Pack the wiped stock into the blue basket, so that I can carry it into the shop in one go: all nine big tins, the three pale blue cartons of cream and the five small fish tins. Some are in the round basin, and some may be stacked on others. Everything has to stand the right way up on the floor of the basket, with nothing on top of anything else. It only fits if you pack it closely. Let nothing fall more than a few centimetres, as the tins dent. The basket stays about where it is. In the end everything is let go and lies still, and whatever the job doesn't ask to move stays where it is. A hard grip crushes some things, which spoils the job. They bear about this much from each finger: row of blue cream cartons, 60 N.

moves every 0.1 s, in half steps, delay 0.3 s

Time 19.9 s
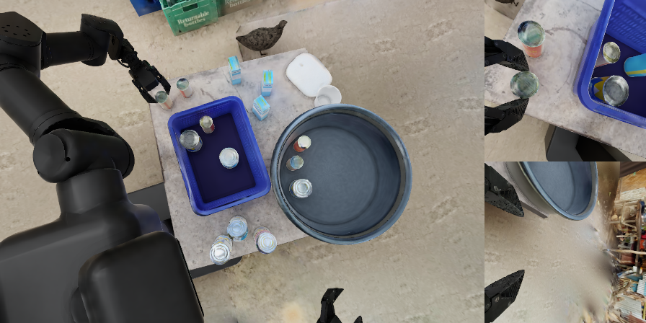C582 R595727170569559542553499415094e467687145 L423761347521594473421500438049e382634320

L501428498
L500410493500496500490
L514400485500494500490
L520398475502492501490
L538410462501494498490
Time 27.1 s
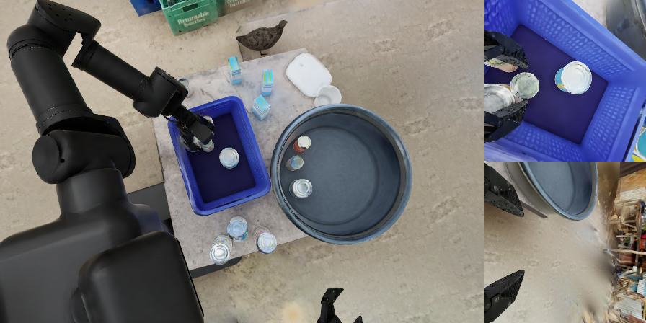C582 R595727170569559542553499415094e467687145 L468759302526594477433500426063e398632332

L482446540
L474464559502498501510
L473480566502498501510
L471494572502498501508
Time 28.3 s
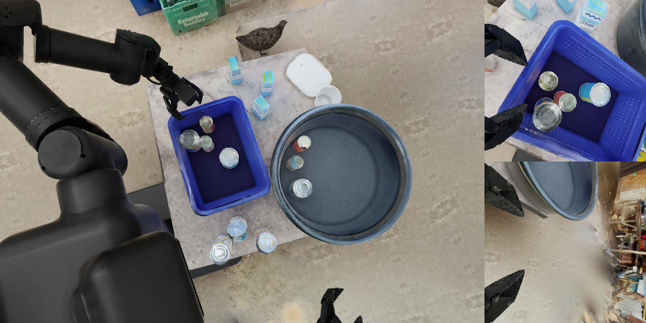C582 R595727170569559542553499415094e467687145 L456745330525594476433499426073e383623324

L475514569
L485508543
L486508536
L486510536
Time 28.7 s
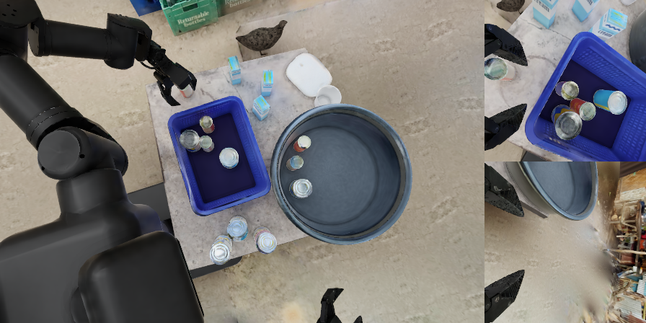C582 R595727170569559542553499415094e467687145 L450747344525594477433500426073e385623325

L483512541
L491506525
L494506520
L495508518
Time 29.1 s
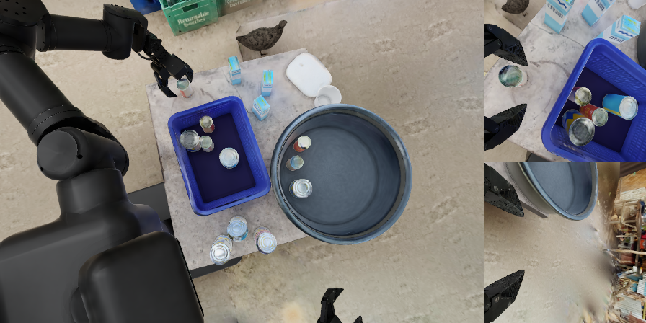C582 R595727170569559542553499415094e467687145 L447749352525594477433500426073e388625327

L495510518
L496508514
L499506513
L499504513
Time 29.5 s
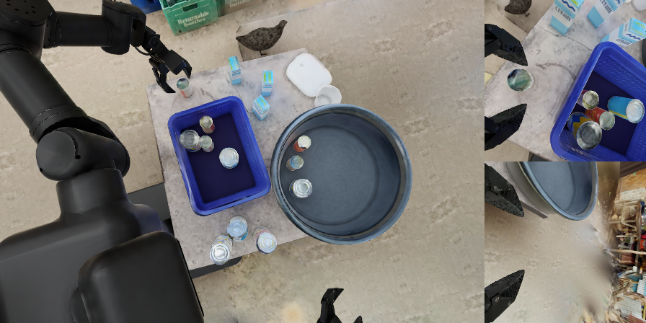C582 R595727170569559542553499415094e467687145 L445751356525594477433499426073e390626329

L500504512
L498506511
L498506511
L500502507
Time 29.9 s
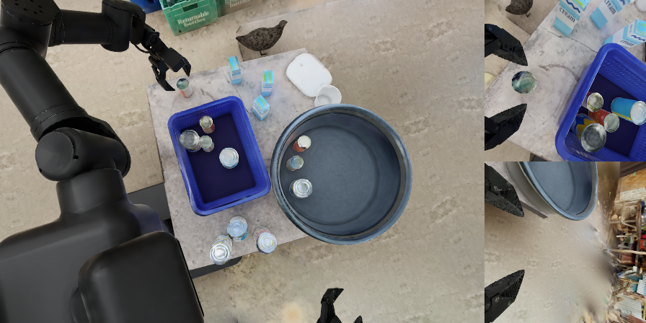C582 R595727170569559542553499415094e467687145 L444752359525594477433499426073e392627330

hold
hold
hold
hold
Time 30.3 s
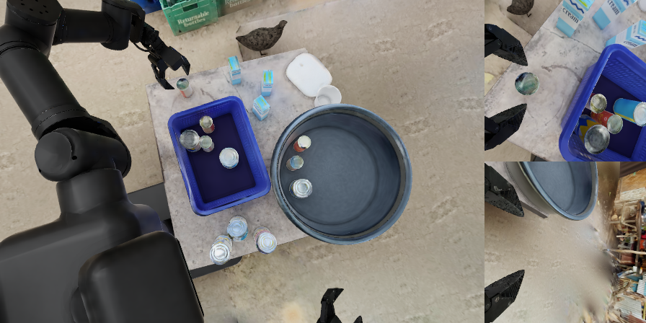C582 R595727170569559542553499415094e467687145 L443753360525594477433499426073e394627331

L503514499
L503524499
L498522499
L500518500
L500516500
L500514500
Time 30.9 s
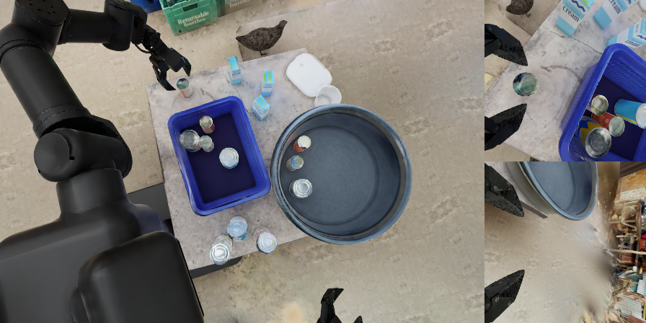C582 R595727170569559542553499415094e467687145 L444756360525594477433500426073e396628332

L500512500
L502510501
L502510501
L502510501
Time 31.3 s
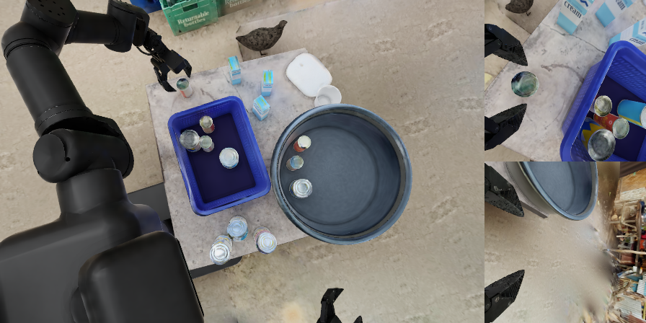C582 R595727170569559542553499415094e467687145 L444758360525594477433500426073e398630333

L500508500
L502502501500500500460
L500498500500500500460
L500498500500500500460
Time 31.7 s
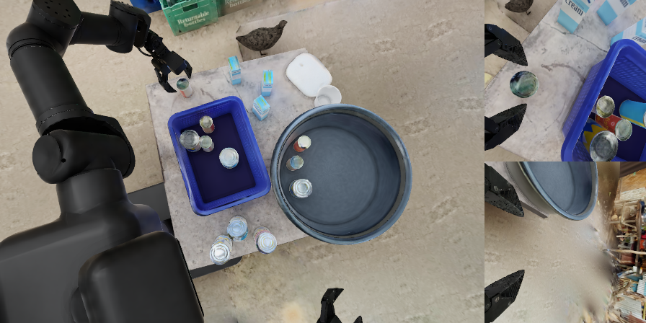C582 R595727170569559542553499415094e467687145 L444761360525594477433499426073e399631333

L498500499500500500460
L500500500500500500460
L500500500500500500460
L501478498500506500490
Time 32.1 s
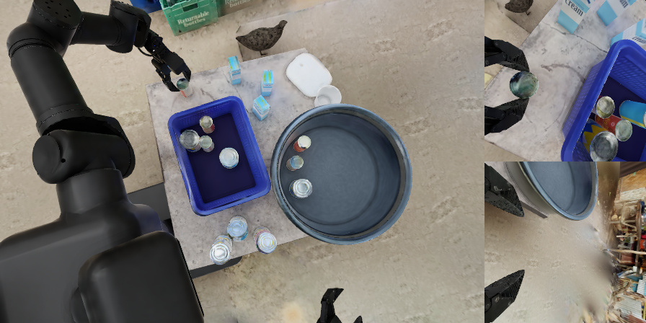C582 R595727170569559542553499415094e467687145 L444761360525594477433500426049e399631333

L501454498500512500490
L505426492500520500490
L508410484500524500490
L518402476501526498490
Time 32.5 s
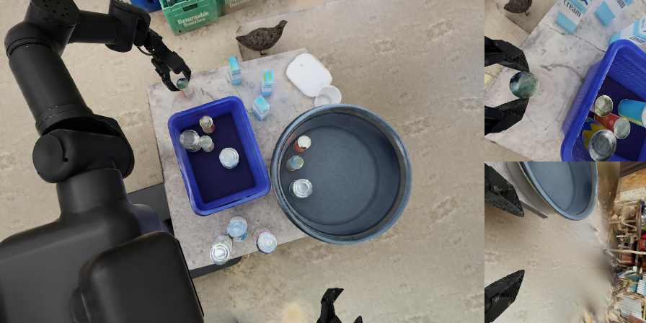C582 R595727170569559542553499415094e467687145 L444758360525594476431500428050e398629333

L530400464502526497490
L540412452501526498490
L544424445501526498490
L544442445501524498490
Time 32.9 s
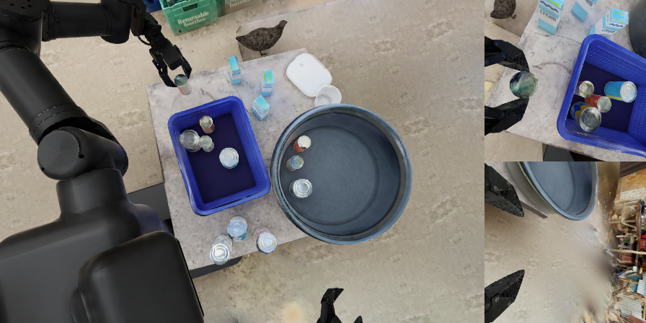C582 R595727170569559542553499415094e467687145 L447740355519594472419499441050e390623329

L537458450501520498490
L534470450500518500490
L534476450500516500490
L538480448500518500490
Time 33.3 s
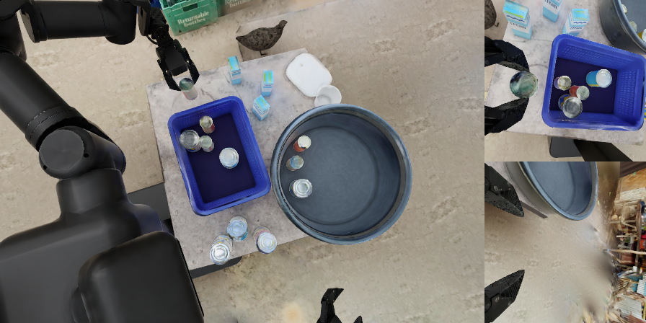C582 R595727170569559542553499415094e467687145 L454728346515594469411499455050e386619326

L540484445500518500490
L540490445500518500490
L538494444500520500490
L540498445500520500490
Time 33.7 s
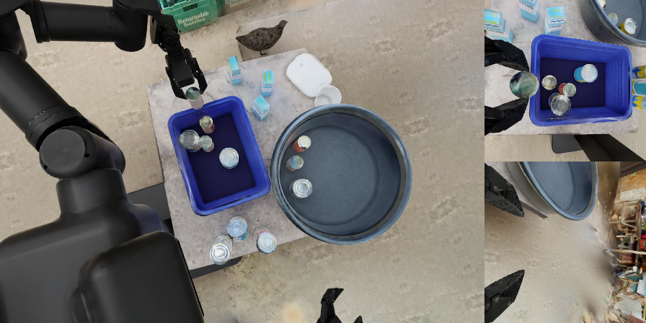C582 R595727170569559542553499415094e467687145 L462722334511594467405499468050e387618327

L540502445500518500490
L523502467500510500490
L518506471500510500490
L521512471500510500490
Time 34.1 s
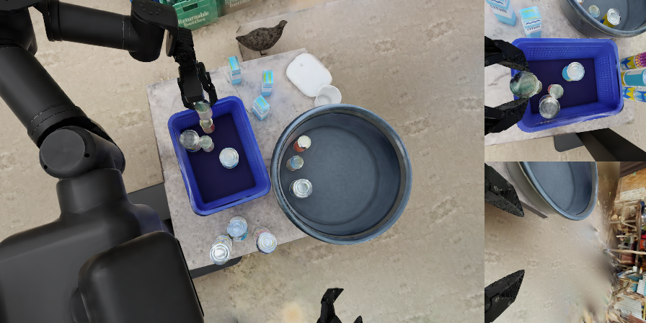C582 R595727170569559542553499415094e467687145 L470721323506594466402499480050e392618331

L524510466498512499490
L513506480500508500490
L510510488501506498490
L509514489501506498490
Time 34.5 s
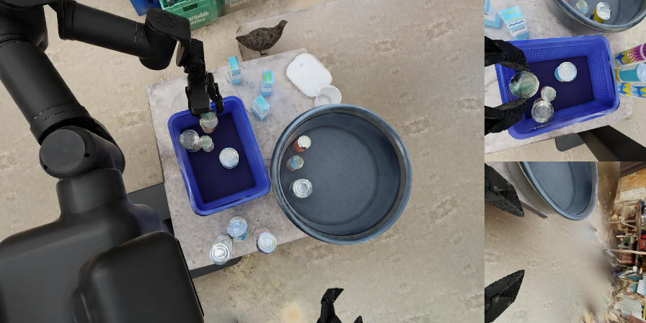C582 R595727170569559542553499415094e467687145 L475723316504594466401499487050e397619334

L506516490
L505514492499504502490
L502512494
L503510495500504500490
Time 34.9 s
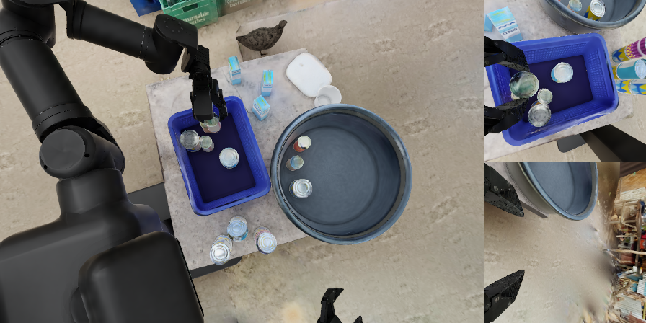C582 R595727170569559542553499415094e467687145 L477725313503594466400501492050e401619336

L503508492
L503508492500504500490
L502508494
L501506498
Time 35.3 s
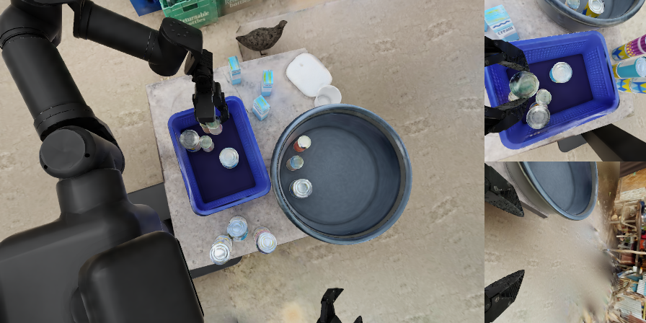C582 R595727170569559542553499415094e467687145 L478727312502594465400500494050e404620337

hold
hold
hold
hold
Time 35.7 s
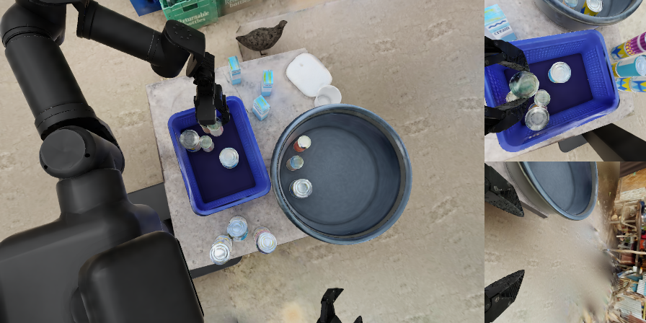C582 R595727170569559542553499415094e467687145 L478728311502594465400500496050e406620338

L500528500
L500556500502502501490
L494570498
L494570498
L489570498
L487564499
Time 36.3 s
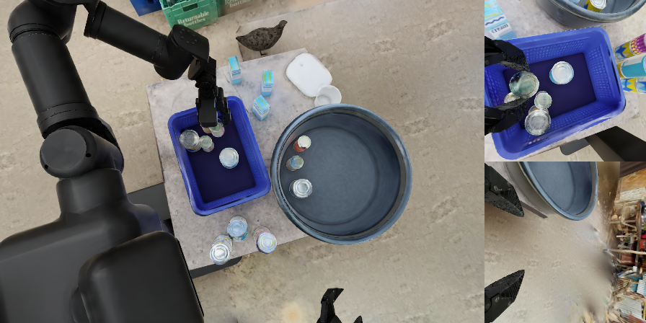C582 R595727170569559542553499415094e467687145 L479734312502594466400501496050e409621339

L487544499
L489536498
L492534497
L489532498
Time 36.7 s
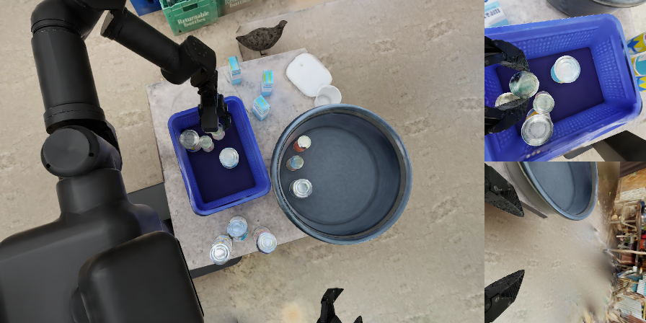C582 R595727170569559542553499415094e467687145 L478748311501594466400500496050e419623342

L491520499
L497516498
L498516499
L498514499
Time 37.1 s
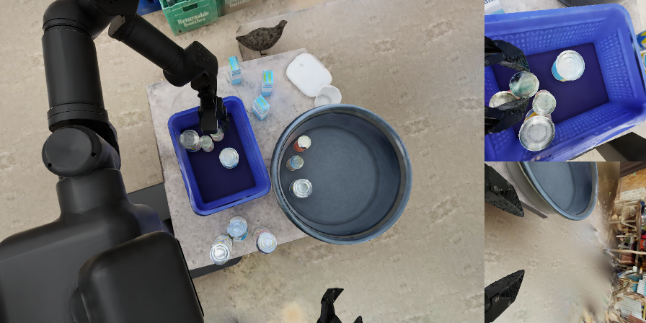C582 R595727170569559542553499415094e467687145 L477754311501594466400500497050e424625342

L496512500
L498508499
L498510499
L499510497
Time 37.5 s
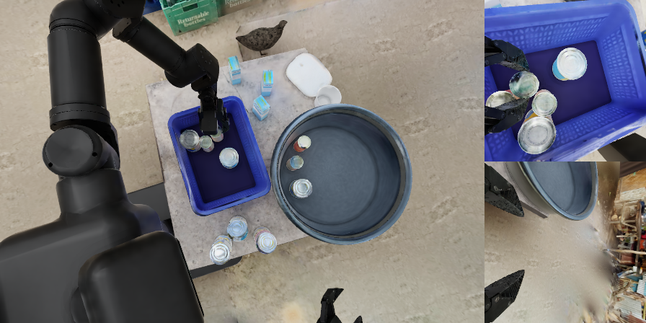C582 R595727170569559542553499415094e467687145 L477757311501594466400500497050e427626342

L498510499
L498506499498500499515
L498504499500500500515
L498502499499500502513
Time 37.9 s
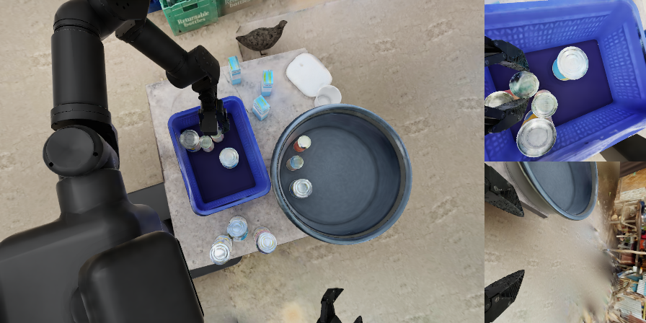C582 R595727170569559542553499415094e467687145 L477759311501594466400500497050e428626342

L498502499499500502507
hold
hold
hold
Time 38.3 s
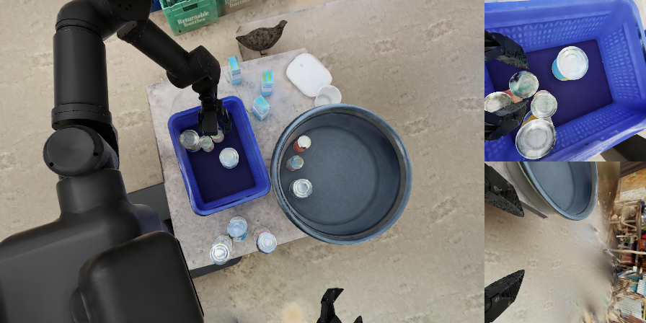C582 R595727170569559542553499415094e467687145 L477760311501594466400500497062e429627342

hold
L497490501
L500480500
L505462503
L507448504
L518450490502488497500
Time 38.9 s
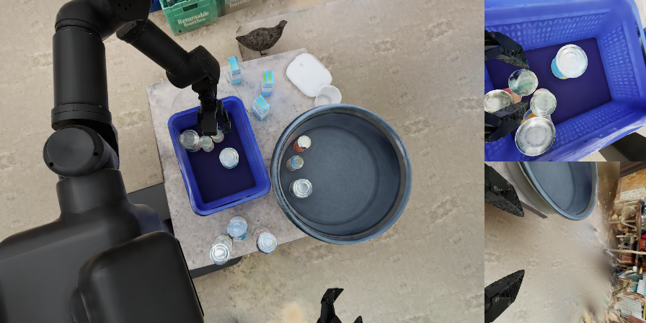C582 R595727170569559542553499415094e467687145 L476759311500594465400499497063e428626342

L527456477502476497500
L532474454499468497532
L534492446499464497532
L533504440498468499525
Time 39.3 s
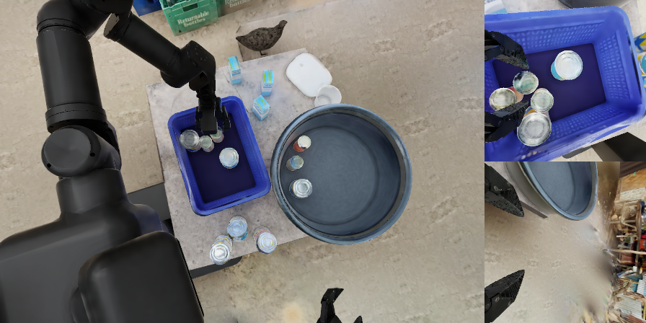C582 R595727170569559542553499415094e467687145 L477751309502594466400499491063e421624342

L529512440498468499511
L515508465500482500500
L509510468499486502500
L518514469500480500500
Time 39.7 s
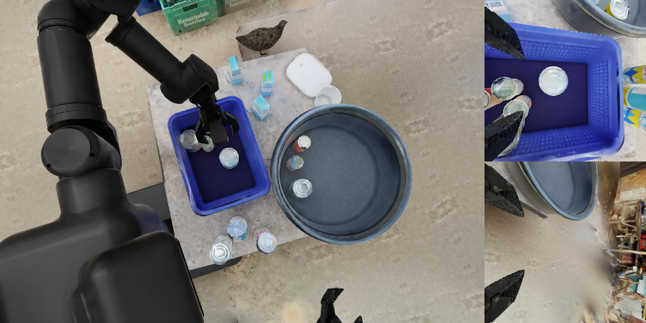C582 R595727170569559542553499415094e467687145 L484749300512594468406500465095e422624342

L518512464500482500500
L511506479500490500500
L509508486500492500500
L509512486500488500500
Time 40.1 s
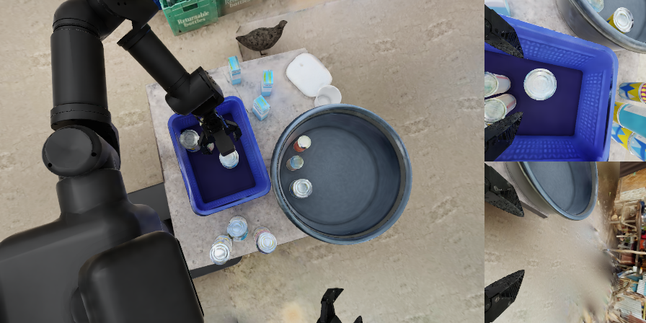C582 R595727170569559542553499415094e467687145 L487752294516594469411500453096e429626343

L509512486500490500500
L506510490502492501500
L507508493502492501500
L507506493500494500500
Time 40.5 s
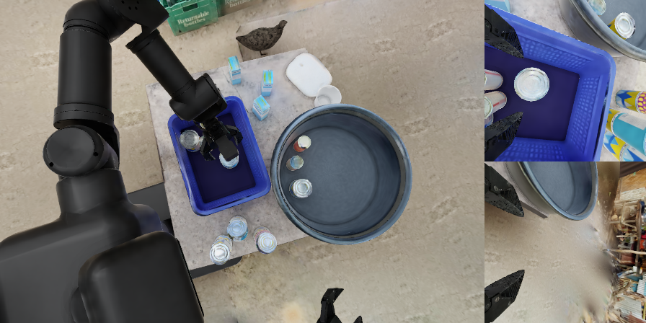C582 R595727170569559542553499415094e467687145 L489754289519594471416500445096e434628342

L506508494501494498500
L506508494501494498500
L504506493
L506502499
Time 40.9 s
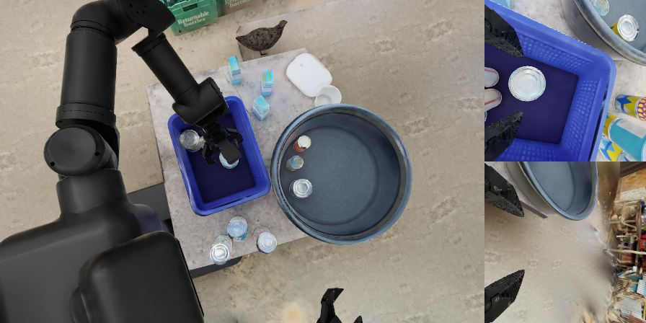C582 R595727170569559542553499415094e467687145 L490755287520594472419500441096e437629342

L504500500
L504498500
L504498500
L504500500
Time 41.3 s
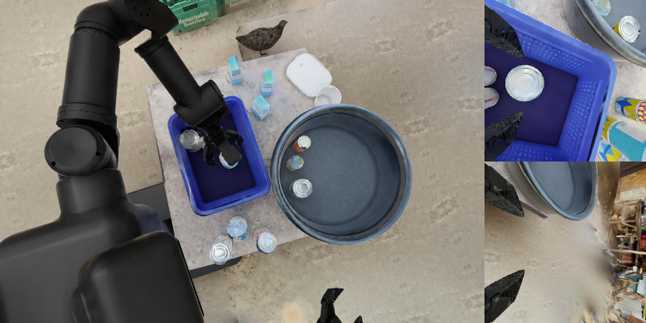C582 R595727170569559542553499415094e467687145 L490756286521594473421500439096e438630342

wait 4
L500510500
L501520498
L498518499
L497516501
L497514501
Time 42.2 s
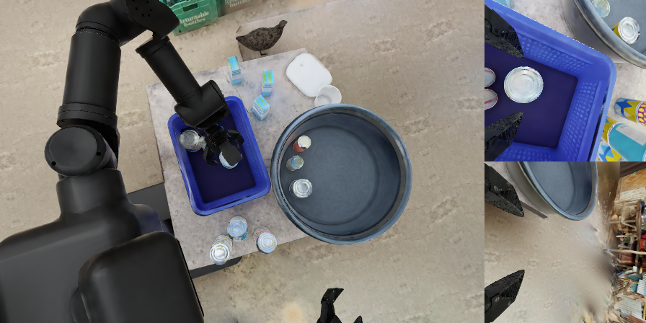C582 R595727170569559542553499415094e467687145 L491758287521594473421500439096e439630342

L496514500
L497514498
L496510500
L496508500
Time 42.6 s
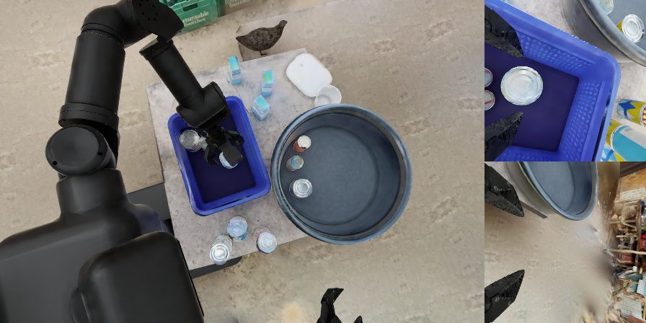C582 R595727170569559542553499415094e467687145 L491760287521594473421500439096e441632341

L497510501
L498508499500498500460
L496502500499498502460
L497500498499500502460
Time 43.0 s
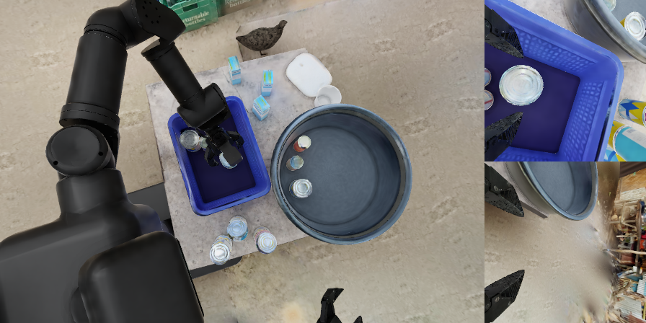C582 R595727170569559542553499415094e467687145 L491762287521594473421500439096e441633341

L500500500500500500460
L500500500500500500460
L500500500500500500460
L500494504500500500460
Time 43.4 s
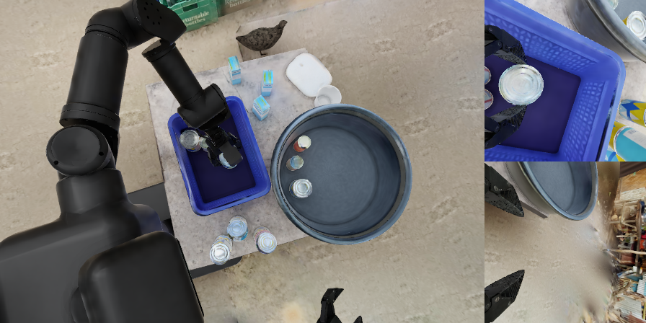C582 R595727170569559542553499415094e467687145 L491763286521594473421500439072e442633341

L500488507
L504486517500498500490
L508486524501496498490
L509488534501494498490
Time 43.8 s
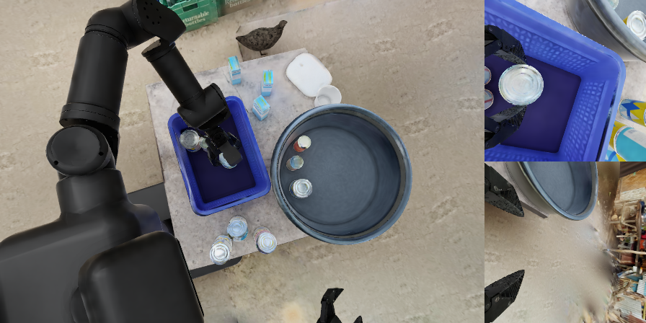C582 R595727170569559542553499415094e467687145 L490763287520594473421499439072e441633341

L509490539
L512494545499496497490
L513496546501494498490
L510498544500494500490
